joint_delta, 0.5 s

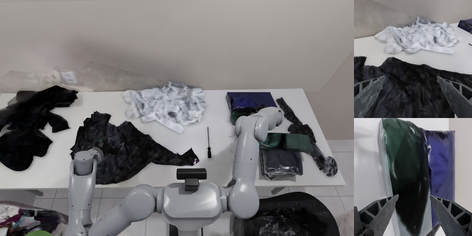R joints -152 79 53 -73 100 -36 10, 575 -454 122, 61 -3 -79, 78 -14 61, 49. L joints 151 -37 -160 -120 -57 41 -38, 353 395 206, 76 -32 -57, -38 -92 1, 83. Camera -200 39 1247, 56 1 -83, -1 -100 -2

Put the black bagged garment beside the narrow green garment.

R472500481536467480526501
